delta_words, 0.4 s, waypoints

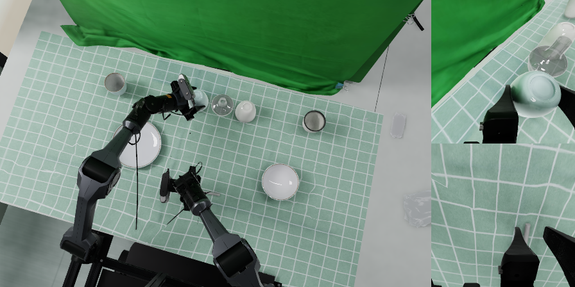R -85 1267 81, -1 100 1, 12 0 99, 41. L -65 1236 399, 67 67 32, 42 0 -91, 67. Camera 1299, 0 98 19, 100 0 0

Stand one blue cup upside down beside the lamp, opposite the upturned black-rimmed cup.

R right 2 down 15 near 2 cw 1 close 5 L right 2 down 13 near 2 ccw 1 close 40
